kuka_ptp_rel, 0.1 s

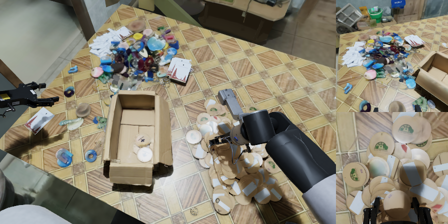R joints 95 41 -109 -88 116 58 -18, 487 -135 41, 17 18 -97, 57 -82 -5, 62. L joints 27 41 -58 -119 -17 56 -68, 360 433 185, 76 -30 -58, -37 -93 1, 70. Camera 151 -69 762, 45 19 -88, 39 -92 0

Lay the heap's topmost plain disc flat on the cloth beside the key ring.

R: PTP_REL {A1 0.35, A2 -0.23, A3 -0.72, A4 0.11, A5 0.01, A6 -0.41, A7 0.38}
R: GRIP(62.2)
